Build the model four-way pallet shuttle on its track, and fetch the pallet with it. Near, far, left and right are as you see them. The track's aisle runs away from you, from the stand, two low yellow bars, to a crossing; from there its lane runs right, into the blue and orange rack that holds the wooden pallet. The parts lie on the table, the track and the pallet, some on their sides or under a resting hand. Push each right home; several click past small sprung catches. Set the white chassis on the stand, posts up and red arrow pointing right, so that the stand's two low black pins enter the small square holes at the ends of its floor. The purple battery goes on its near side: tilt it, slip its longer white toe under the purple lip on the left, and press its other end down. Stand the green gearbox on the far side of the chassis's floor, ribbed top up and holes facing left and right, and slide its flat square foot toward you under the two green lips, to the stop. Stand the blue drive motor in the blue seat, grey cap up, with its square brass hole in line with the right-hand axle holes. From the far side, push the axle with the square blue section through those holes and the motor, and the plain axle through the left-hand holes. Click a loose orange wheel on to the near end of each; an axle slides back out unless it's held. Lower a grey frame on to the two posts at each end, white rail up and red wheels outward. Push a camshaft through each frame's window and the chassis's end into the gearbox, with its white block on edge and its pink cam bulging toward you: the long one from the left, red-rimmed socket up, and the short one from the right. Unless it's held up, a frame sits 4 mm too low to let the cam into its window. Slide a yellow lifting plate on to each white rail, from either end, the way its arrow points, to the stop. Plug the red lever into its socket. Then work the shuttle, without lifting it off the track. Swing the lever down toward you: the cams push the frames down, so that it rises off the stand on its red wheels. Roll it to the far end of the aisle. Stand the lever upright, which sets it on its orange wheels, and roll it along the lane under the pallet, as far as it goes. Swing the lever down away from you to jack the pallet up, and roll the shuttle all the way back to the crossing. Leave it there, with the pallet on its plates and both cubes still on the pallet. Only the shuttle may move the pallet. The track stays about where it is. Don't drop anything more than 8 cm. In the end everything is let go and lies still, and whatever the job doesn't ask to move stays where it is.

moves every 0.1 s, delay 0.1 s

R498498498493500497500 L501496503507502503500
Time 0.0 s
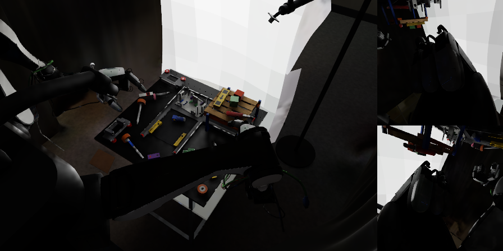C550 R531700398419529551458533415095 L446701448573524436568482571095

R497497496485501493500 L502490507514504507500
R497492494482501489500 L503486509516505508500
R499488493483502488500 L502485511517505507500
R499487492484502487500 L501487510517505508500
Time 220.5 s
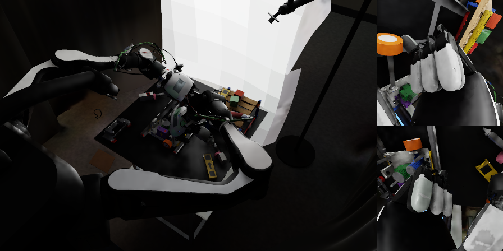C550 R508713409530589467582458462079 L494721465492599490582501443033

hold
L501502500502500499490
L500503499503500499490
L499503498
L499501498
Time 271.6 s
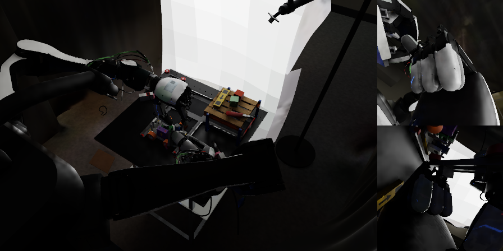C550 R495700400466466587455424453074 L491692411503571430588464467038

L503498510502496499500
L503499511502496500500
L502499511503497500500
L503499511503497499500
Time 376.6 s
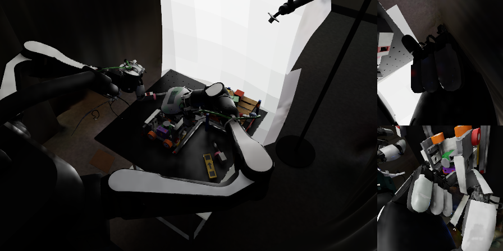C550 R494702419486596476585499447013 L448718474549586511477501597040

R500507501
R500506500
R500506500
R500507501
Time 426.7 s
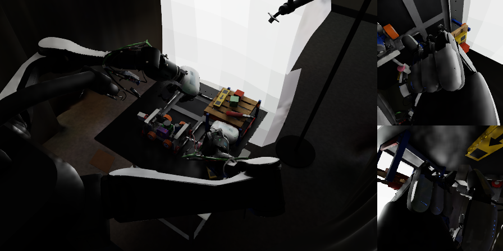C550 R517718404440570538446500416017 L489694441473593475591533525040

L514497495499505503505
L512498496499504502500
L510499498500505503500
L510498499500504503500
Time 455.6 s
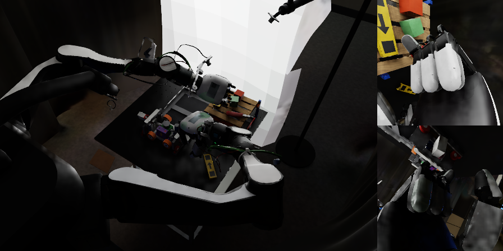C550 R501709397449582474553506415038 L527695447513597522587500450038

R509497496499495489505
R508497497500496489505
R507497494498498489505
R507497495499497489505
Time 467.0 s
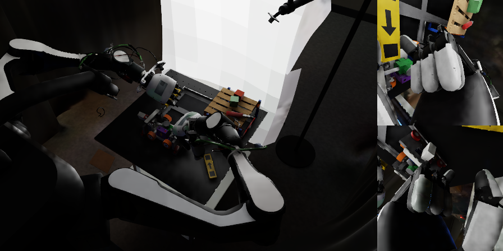C550 R504707392480592466557483420039 L479708453500600500586500448024

L492502500
L492502500
L494501500
L497501500
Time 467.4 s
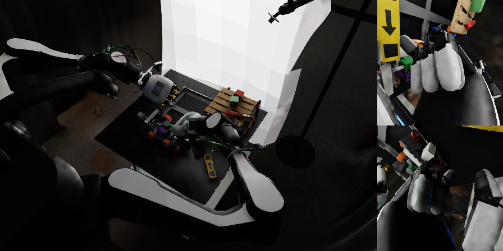C550 R504707392480592466557483420039 L477709453499600500586500449024

hold
hold
hold
L499501498500501498490
L498503496500502497490
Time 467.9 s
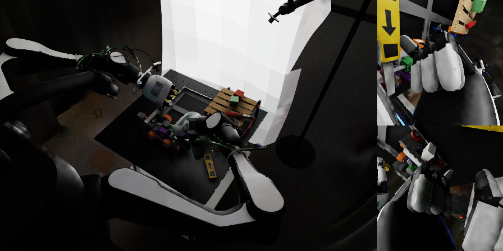C550 R504707392480592466557483420039 L477709453501600501585499448024

L496504496
L496503496
L496502496499500499490
L497501496
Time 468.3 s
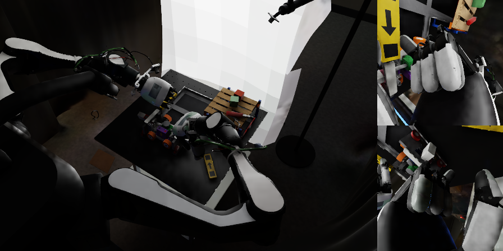C550 R504707392480592466557483420039 L476710451503600499584497447024

L498501499
L499499500
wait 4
L499500498
L498500496
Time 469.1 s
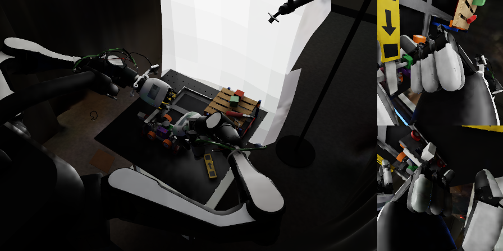C550 R504707392480592466557483420039 L475711450503600499585497447024

L497500495
L496500495
L495500495
L495500494
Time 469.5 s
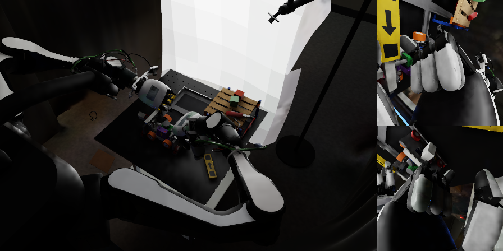C550 R504707392480592466557483420039 L474710448503600499584497447024

L496500495
L496500495
L496500494
L496500493
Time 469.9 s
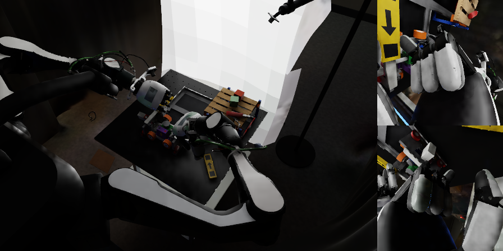C550 R504707392480592466557483420039 L473710448503600501585497447024

L500500500500500500490
L500500500
hold
hold
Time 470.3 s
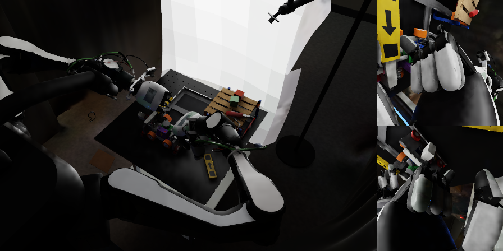C550 R504707392480592466557483420039 L472710447503600500585497447024

L499501498499500500490
L497501495498499501490
L497501495
L496500493
L495500492
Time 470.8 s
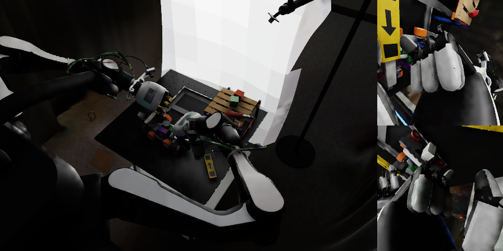C550 R504707392480592466557483420039 L471710446503600499586497448024

L495500492
L496500493
L496500493
L495500493
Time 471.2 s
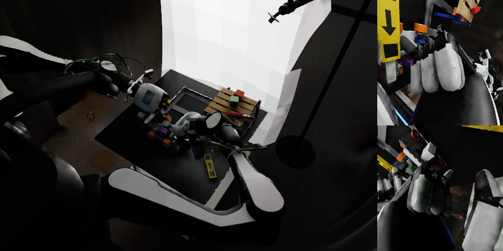C550 R504707392480592466557483420039 L470710444503600500585498448024

L495500492
L495500492
L500500500
L500500500
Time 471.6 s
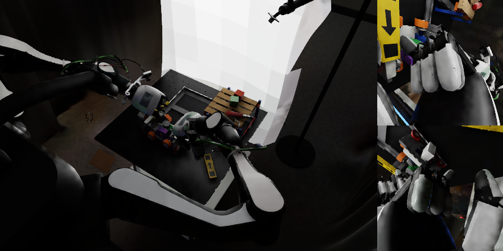C550 R504707392480592466557483420039 L469711441502600499585497448024

hold
hold
hold
L498500498
L497500495
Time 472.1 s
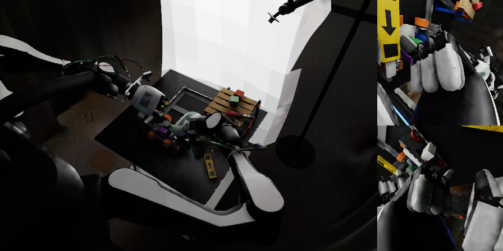C550 R504707392480592466557483420039 L469711441502600498585497448024

L497500495
L495500493
L495500492
L500500500
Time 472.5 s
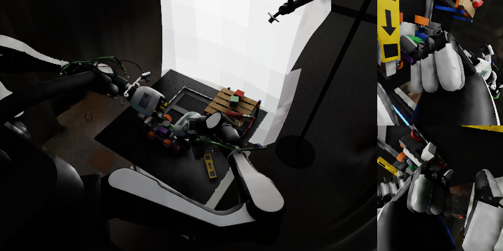C550 R504707392480592466557483420039 L468711440503600500585497448024

L500500500
hold
hold
hold
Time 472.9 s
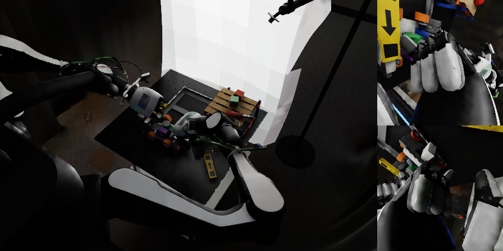C550 R504707392480592466557483420039 L467711439502600498585497448024

L498500498
L497500495
L497500495
L496500494
L495500492
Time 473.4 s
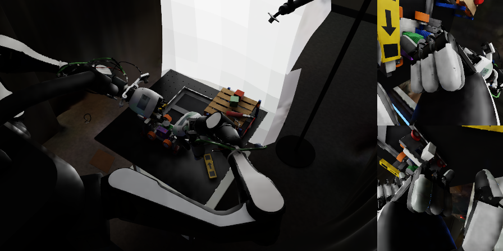C550 R504707392480592466557483420039 L467711438503600500585497448024

L495500493
L495500493
L495500493
L500500500500500500490
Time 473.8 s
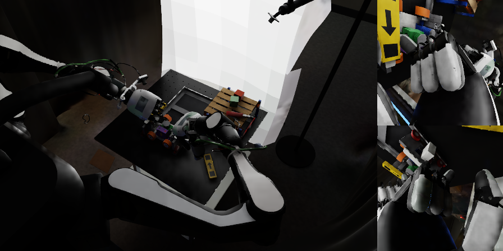C550 R504707392480592466557483420039 L465711436503600500585497448024

L500500500
hold
hold
hold
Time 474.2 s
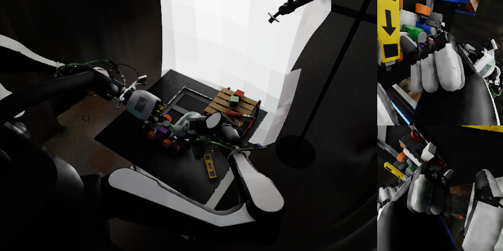C550 R504707392480592466557483420039 L465711436503600499585497448024

L499500497
L497499495
L496499495
L496499494498501500490
L500500500500500500490
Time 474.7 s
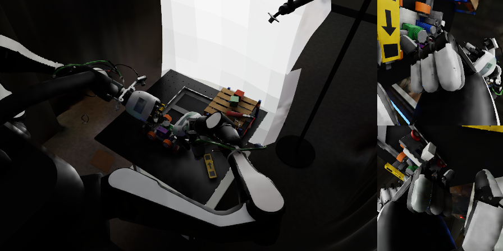C550 R504707392480592466557483420039 L464710435503600500585497448024

L500500500
hold
hold
hold
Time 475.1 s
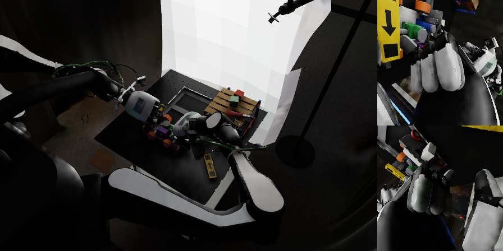C550 R504707392480592466557483420039 L464710435503600500585498448024

hold
L499500498499500500490
L498500497
L497500496498501500490
L496500495
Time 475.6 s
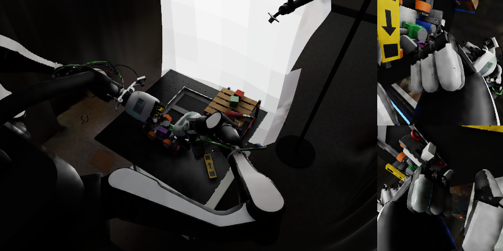C550 R504707392480592466557483420039 L464710434503600500585497448024

L496500495
L496500495
L496500495
L497500495
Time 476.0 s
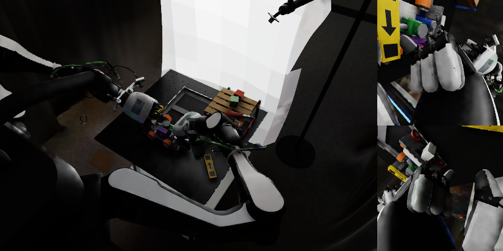C550 R504707392480592466557483420039 L463710433503600499585497447024

L497500495
L497500495
L498500497
L499500498
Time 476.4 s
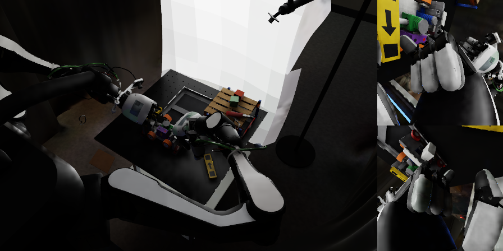C550 R504707392480592466557483420039 L462710431503600499585497447024

hold
hold
L498500498
L498501497
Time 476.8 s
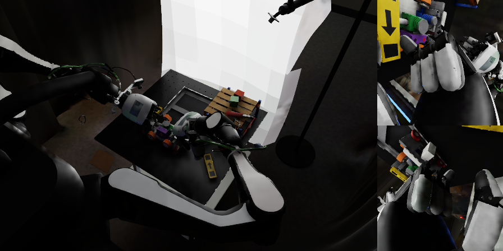C550 R504707392480592466557483420039 L462710431503600499585497447024

L498501497
L497501496
L497501496
L500500500500500500490
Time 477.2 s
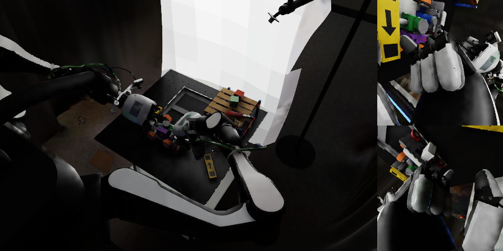C550 R504707392480592466557483420039 L462710431504600500585497447024

hold
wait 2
L500500501
L501501501
L501500501500500500517
